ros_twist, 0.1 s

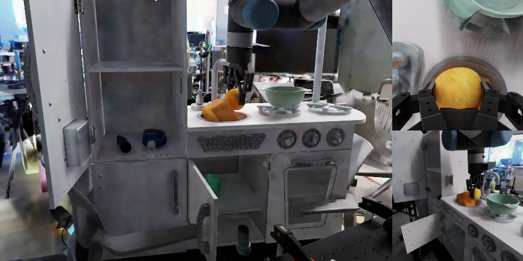R 789 -64 322, 10 -3 -99, -99 5 -10, 53. Camera -50 518 494, 85 -45 -26, -47 -88 0

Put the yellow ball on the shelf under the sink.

twist: {linear: {x: -0.103, y: 0.034, z: 0.007}, angular: {x: 0.25, y: -0.08, z: -0.71}}
gripper: {position: 0.013}
